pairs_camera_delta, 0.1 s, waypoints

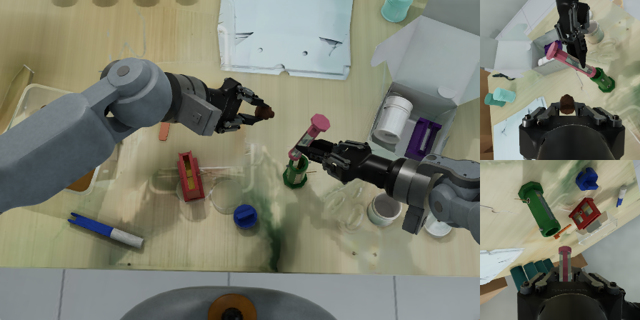R 117 -27 1151, -82 -31 48, -57 49 -66, 20. L 39 -87 1130, 63 4 78, -39 88 28, 25. Camera 1251, 0 -32 -95

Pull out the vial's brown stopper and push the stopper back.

R: position x=+2 y=-3 z=+3 rotation rx=-8.4 ry=-6.5 rz=+8.3 grip=-20 | L: position x=+10 y=+11 z=+2 rotation rx=-0.6 ry=+2.0 rz=-0.5 grip=-25
